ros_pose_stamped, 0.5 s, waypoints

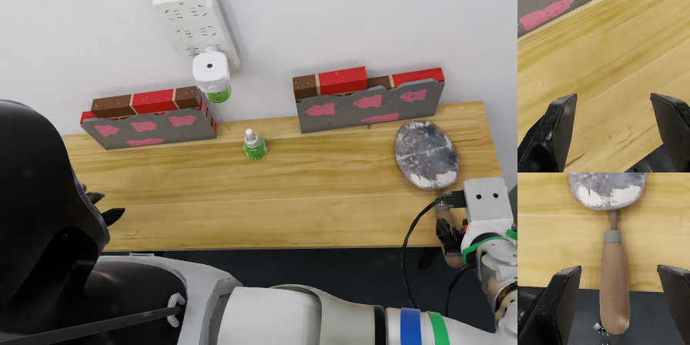R 210 -360 87, 64 8 -77, 12 -99 0, 55. L 216 252 94, 66 -34 -67, -46 -89 0, 55. Camera -17 -189 717, 43 22 -88, 11 -97 -20
right_pose: {position: {x: 0.2100, y: -0.3598, z: 0.0874}, orientation: {x: -0.938, y: -0.057, z: -0.341, w: 0.021}}
right_gripper: {position: 0.0550}
left_pose: {position: {x: 0.2162, y: 0.2524, z: 0.0941}, orientation: {x: 0.888, y: -0.214, z: 0.394, w: 0.097}}
left_gripper: {position: 0.0550}

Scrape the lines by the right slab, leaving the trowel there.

right_pose: {position: {x: 0.2144, y: -0.3576, z: 0.0903}, orientation: {x: -0.935, y: -0.056, z: -0.349, w: 0.024}}
right_gripper: {position: 0.0560}
left_pose: {position: {x: 0.2162, y: 0.2526, z: 0.0940}, orientation: {x: 0.889, y: -0.213, z: 0.394, w: 0.096}}
left_gripper: {position: 0.0559}
